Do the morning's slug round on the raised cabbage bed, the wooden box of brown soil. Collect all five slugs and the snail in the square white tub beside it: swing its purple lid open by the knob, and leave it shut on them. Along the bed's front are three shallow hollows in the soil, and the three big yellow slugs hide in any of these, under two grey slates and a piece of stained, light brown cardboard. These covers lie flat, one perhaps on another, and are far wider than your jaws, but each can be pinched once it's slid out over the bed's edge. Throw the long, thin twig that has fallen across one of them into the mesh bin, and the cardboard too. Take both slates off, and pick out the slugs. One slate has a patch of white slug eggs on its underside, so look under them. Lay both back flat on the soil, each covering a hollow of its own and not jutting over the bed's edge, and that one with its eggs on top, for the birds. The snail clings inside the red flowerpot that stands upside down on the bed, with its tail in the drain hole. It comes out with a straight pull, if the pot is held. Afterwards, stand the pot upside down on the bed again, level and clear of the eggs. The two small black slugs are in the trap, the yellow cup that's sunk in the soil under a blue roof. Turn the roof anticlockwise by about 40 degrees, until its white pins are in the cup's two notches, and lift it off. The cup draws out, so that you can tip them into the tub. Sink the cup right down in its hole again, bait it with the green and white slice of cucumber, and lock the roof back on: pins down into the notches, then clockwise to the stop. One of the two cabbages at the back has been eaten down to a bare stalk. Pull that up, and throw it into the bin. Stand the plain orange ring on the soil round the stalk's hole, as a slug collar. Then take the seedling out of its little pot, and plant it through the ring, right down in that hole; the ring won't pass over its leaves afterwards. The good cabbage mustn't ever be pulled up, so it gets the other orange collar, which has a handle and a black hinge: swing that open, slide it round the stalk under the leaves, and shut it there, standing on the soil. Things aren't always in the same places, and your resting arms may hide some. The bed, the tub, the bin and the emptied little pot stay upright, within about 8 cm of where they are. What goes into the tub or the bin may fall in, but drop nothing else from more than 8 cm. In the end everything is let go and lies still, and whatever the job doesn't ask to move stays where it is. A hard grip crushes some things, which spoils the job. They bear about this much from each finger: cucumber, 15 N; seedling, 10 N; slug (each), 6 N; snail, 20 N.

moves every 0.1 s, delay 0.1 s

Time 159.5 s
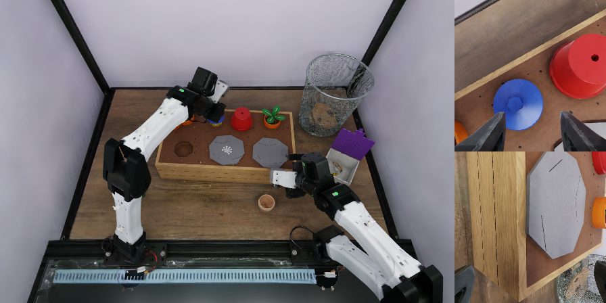C557 R556699362473567569502429570092 L497684414533580550583501444038

R488507504505492484500 L481485492497514502500
R490505505504494487500 L484485493498511501500
R495505509504497491500 L490490496499509500500
R498504513505498494500 L498496496499508500500
R498504515505499495500 L501498496499507500500
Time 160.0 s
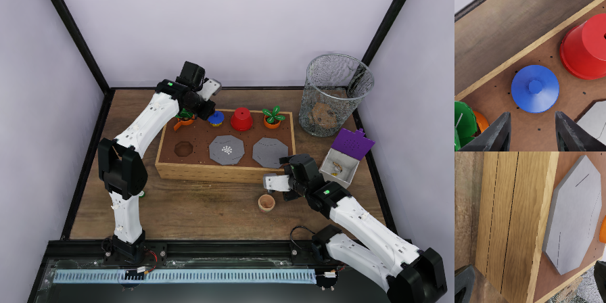C557 R553703362477570567487429570092 L490683413535582544578501437034

R498505514505498495500 L502500497499507500500
R499507513504499495500 L502502499499506500500
R500508512504499496500 L501504500498505500500
R501509511503499496500 L501506501498505500500
R501509509503499496500 L501506501498505499500
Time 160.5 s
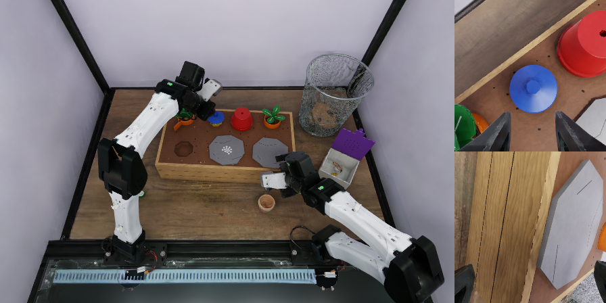C557 R551705365477570567483429568092 L490683413536582544575502434034

R502508506502499496500 L501506501498504499500
R502508504502499496500 L501505501498504499500
R503508502501500497500 L502505501498504500500
R503508502501500497500 L502505500498504500500
R503509501501500497500 L502505500498504500500
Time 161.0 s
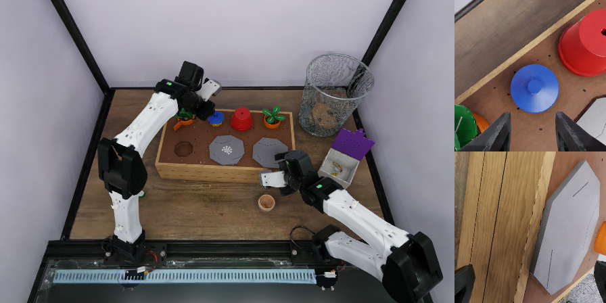C557 R551704367477569568482428567092 L490684413537582543575501434034

R504509501501500497500 L502503500498503499500
R504508501501500497500
R503504502 L500497499
R502500502 L500497498
hold
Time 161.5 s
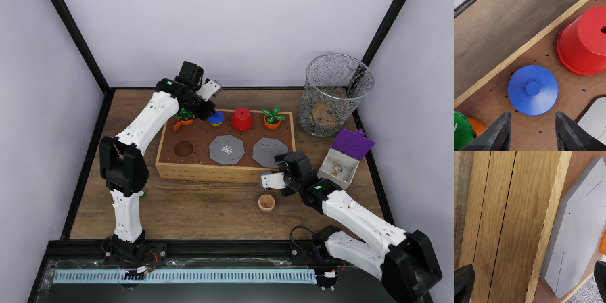C557 R551707367478569569480428566092 L491685414539583541573500431034

hold
hold
hold
hold
R500508500 L504508506
R500516502 L508518511
